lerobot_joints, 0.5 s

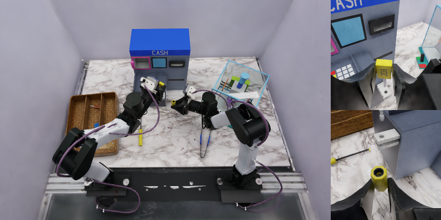R joints 25 110 42 62 -42 -5, 363 -12 113, 38 92 -8, 92 -39 0, 20. L joints -35 84 42 47 -2 0, 381 51 250, 84 -54 7, -54 -84 1, 24. Camera -160 21 979, 49 1 -87, 0 -100 -1
{"right_j1.pos": 24.8, "right_j2.pos": 109.7, "right_j3.pos": 41.8, "right_j4.pos": 61.7, "right_j5.pos": -42.4, "right_j6.pos": -4.9, "right_grip.pos": 24, "left_j1.pos": -35.1, "left_j2.pos": 84.1, "left_j3.pos": 41.6, "left_j4.pos": 47.1, "left_j5.pos": -2.2, "left_j6.pos": -0.4, "left_grip.pos": 29}

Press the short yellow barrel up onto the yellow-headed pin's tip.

{"right_j1.pos": 24.8, "right_j2.pos": 109.8, "right_j3.pos": 41.8, "right_j4.pos": 61.7, "right_j5.pos": -42.4, "right_j6.pos": -4.9, "right_grip.pos": 0, "left_j1.pos": -35.0, "left_j2.pos": 85.6, "left_j3.pos": 40.7, "left_j4.pos": 49.0, "left_j5.pos": -1.8, "left_j6.pos": -0.2, "left_grip.pos": 0}
